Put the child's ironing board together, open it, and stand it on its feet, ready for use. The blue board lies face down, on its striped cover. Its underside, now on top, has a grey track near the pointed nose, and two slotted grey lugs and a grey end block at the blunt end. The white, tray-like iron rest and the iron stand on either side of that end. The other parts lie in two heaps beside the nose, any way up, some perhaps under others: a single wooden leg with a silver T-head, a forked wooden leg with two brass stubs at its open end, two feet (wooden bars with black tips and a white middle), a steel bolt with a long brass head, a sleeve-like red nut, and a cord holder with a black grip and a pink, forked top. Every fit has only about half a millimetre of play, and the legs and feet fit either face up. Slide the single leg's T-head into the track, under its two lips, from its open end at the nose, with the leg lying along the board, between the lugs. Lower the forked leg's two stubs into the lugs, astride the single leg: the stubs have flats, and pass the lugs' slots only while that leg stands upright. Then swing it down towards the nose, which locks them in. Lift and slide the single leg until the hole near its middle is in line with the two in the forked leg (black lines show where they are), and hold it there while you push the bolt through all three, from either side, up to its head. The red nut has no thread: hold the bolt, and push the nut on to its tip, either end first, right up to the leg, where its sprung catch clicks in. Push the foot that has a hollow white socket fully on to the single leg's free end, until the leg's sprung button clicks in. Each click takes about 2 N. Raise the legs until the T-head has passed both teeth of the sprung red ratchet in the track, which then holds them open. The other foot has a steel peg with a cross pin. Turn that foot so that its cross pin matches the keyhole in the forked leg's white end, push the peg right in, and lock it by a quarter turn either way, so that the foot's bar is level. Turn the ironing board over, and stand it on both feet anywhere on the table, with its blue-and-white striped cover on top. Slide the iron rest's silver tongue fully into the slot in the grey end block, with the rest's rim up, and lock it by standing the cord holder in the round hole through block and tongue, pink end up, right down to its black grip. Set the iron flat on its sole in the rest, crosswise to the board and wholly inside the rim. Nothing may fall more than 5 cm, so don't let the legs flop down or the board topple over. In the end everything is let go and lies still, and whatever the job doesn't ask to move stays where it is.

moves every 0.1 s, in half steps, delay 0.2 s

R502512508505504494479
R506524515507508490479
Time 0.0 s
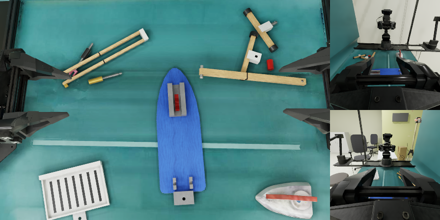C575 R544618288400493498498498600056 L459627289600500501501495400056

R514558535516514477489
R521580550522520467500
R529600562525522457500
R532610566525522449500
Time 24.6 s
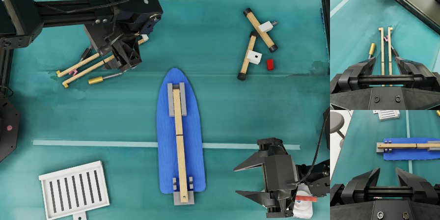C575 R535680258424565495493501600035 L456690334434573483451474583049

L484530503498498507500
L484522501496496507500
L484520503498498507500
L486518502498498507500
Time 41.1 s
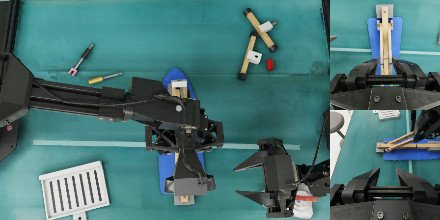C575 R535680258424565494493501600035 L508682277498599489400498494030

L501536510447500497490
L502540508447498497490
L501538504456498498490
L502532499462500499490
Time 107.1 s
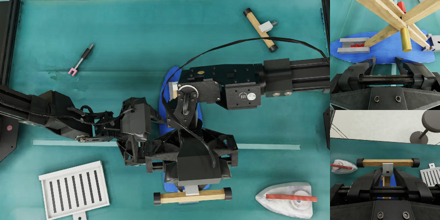C575 R510654252506574433400500491024 L499696287578562505507500400049

R506480513 L494508493
R514470527503498497500 L498500494
R517464543505502496500 L500492494499498504500
R535486569510512493500 L492484494
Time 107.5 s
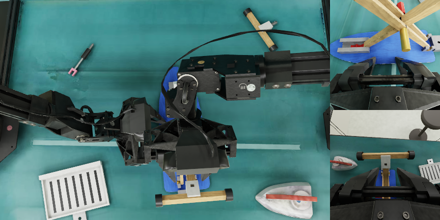C575 R509653257505576435400500492041 L499696287578563505507500400049

R550508585514522492500 L486476496
R566536597517530487500 L470472498499498498491
R575552601518532484500 L460470505499498496491
R578558602520532482500 L459460510492494488494
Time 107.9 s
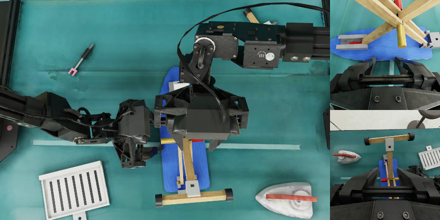C575 R514650272499580440400501504041 L496696286575566505507500400047

R580560602520534482500 L460452514488490479500
R580562602520534482500 L467436516473486466500
R580562602520534484500 L472426517462484457500
R580562602520534482500 L479418521454480449500
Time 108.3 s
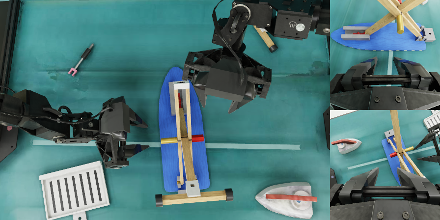C575 R525657293491587451404506527041 L487692285578563503510493401041

R580562602518534482500 L487414520450478444500
R580562602517534480500 L512418519447478440500
R578562602518534482500 L533422522447478440500
R577562600518532482500 L553436524451478446500
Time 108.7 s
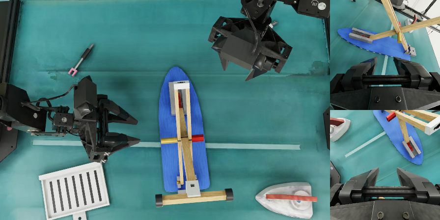C575 R537665315487593465414507550041 L483681286592539499516460410041

R577562598518532482500 L563442523454478449500
R577564600515534481500 L558450521465482458500
R577568598513534482500 L544460514476488467500
R576568595513532482500 L526472511488492481500
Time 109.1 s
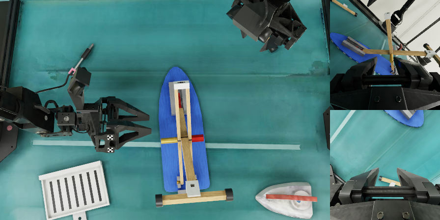C575 R549673337486597481429504570041 L491672289599511504511430429041

R570566590513530482500 L515478510497494488500
R554556563508522485500 L509484508500498492500
R538544543505514488500 L509484508500498494500
R515530516502504491500 L507484510500498494500
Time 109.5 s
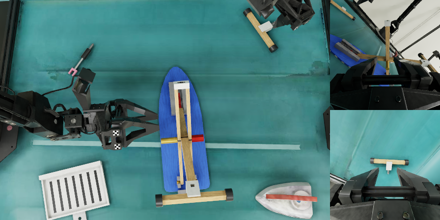C575 R562681357490599494447500585041 L494670289600503507507424435041

R502520499500498494500 L509484510500498494500
R497516488496496495500 L507486508500498494500
R494516487496494495500 L503490510
R496516487496494495500 L502494506
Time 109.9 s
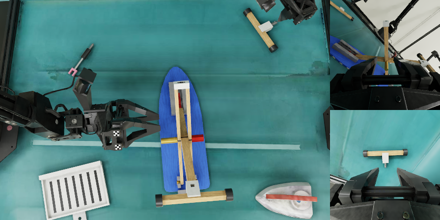C575 R566683362492600497452499588041 L495669289600501507505424435041

R496514487496494495500 L501498504
R494512487
R495510489
R500506494
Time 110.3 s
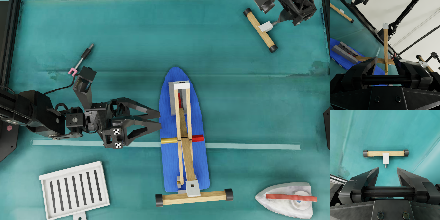C575 R566684362494600496451500587041 L495668290600500507505424435041

hold
R501502498
hold
R501510498 L504500501
R501516496 L508502500
R501534496 L520502503
R500546494 L530504504
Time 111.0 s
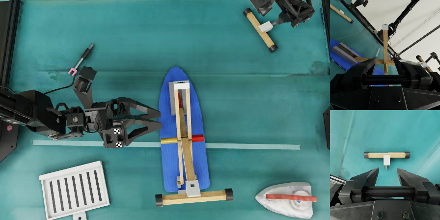C575 R565686361495600495450501587041 L496668290600499507504424435041

R500552494 L535504504
R502550493 L537504504
R500540494 L538502503
R500534494 L538504503
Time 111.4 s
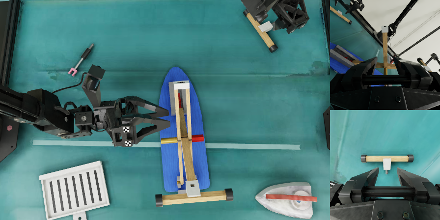C575 R565693361495600496450501587041 L501667291600499507504424435041

R500524494 L528504502
R501518496 L521504500
R503510495 L511504501
R501504496 L506502500
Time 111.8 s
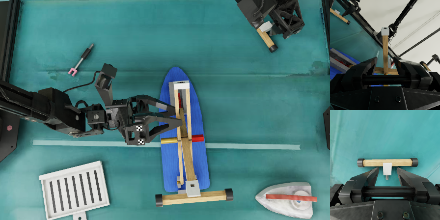C575 R565698361495600496451501587041 L507667291600499507504424436041

R503504495
R503504495
R503502495 L501504498
R501502496 L500504500
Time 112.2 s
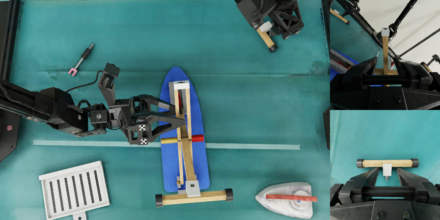C575 R565699361495600496451501587041 L508667291600499507504424436041

L500500500502498501460
L500502500502498501460
L499500498500500500474
L499502496500500500490
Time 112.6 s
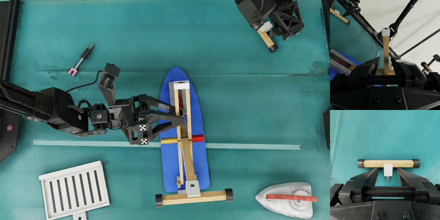C575 R565699360495600495451501587041 L508668292600500508505424435018

L499502496500500500490
L499502498500500500490
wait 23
R501500502502502499460
R502502501502502499460
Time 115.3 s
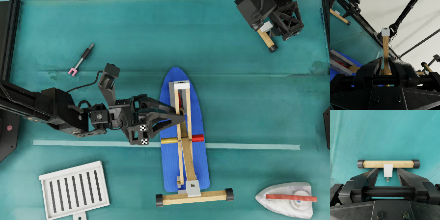C575 R565699360495600495450501587041 L508668292600499508505424435010

R501498502502500499473
R500500500500500500481
R500500500500500500481
R500500500500500500481
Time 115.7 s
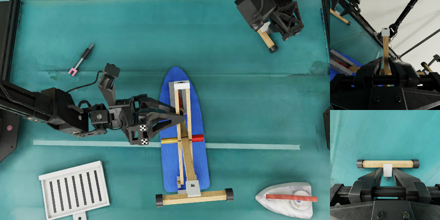C575 R565699360495600496450501587019 L508668292600499508505424435010

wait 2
R501490502
R500478500
R500452500
R495430506
R482420503516510506490
R466416499528516511490
R443424483542524523490
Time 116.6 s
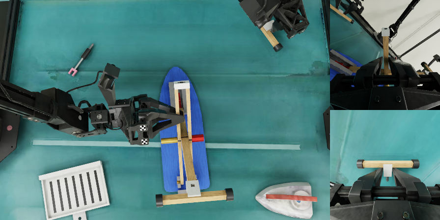C575 R566693359496600495452502588019 L508668292600499508505424435010

R431434470549532534490
R420440463546534549490
R417440460541534561490
R418442461528532569490
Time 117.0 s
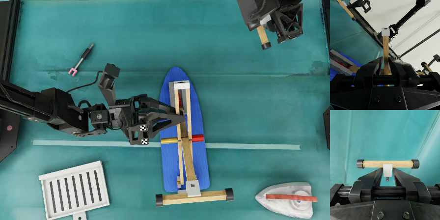C575 R557680355483596520471476593019 L508668292600499508505424435010

R417440460518528576490
R418442461504524578490
R419442459494520579490
R421442458481516578490
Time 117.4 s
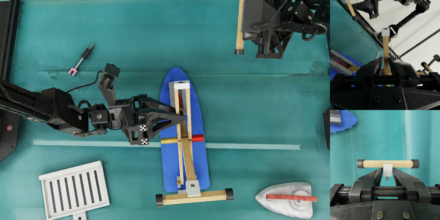C575 R544671347452578540507458590019 L508668292600499508505424435010

R421442457473512579490
R423444456464506575490
R424446453458498571490
R423452452454490563490
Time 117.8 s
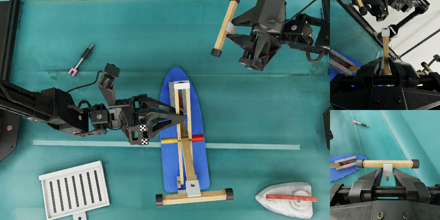C575 R531661339425554539534481592019 L508668292600499508505424435010

R428454452448488559490
R428454454443484554490
R428448459442480552490
R428442461441474548490
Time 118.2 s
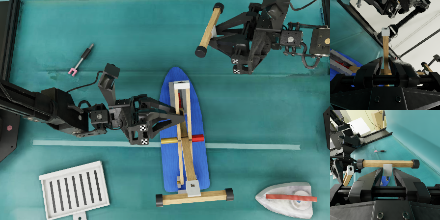C575 R519654330408531523531525592019 L508668292600499508505424435010

R431444464440472545490
R443454469450474535490
R455464474460476526490
R472480477478486517490
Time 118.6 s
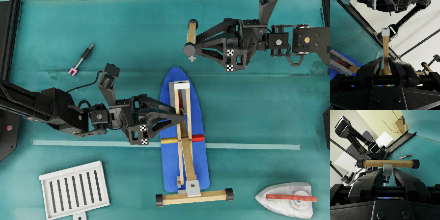C575 R508647322401510500507565576019 L508668292600499508505424435010

R483494478493492510490
R489506478498496507490
R493510477
R497510484
